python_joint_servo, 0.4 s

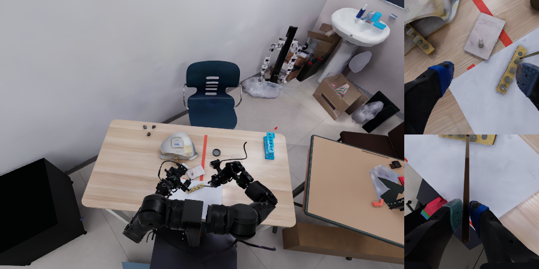R joints 40 37 -59 84 79 0 -75, 235 -54 122, -20 44 -88, 52 -71 -47, 6. L joints 15 -27 14 118 -17 -9 49, 264 100 148, 63 -33 -71, -54 -84 -8, 65. Camera -160 -11 1254, 53 3 -85, 11 -99 3
right.servo_j([0.697, 0.648, -1.028, 1.473, 1.380, 0.004, -1.307])
right.gripper.move(0.006)
left.servo_j([0.257, -0.475, 0.245, 2.066, -0.302, -0.154, 0.850])
left.gripper.move(0.065)

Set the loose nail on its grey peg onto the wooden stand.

right.servo_j([0.636, 0.648, -0.974, 1.476, 1.367, 0.004, -1.256])
right.gripper.move(0.000)
left.servo_j([-0.072, -0.344, 0.376, 1.796, -0.330, -0.176, 1.130])
left.gripper.move(0.041)
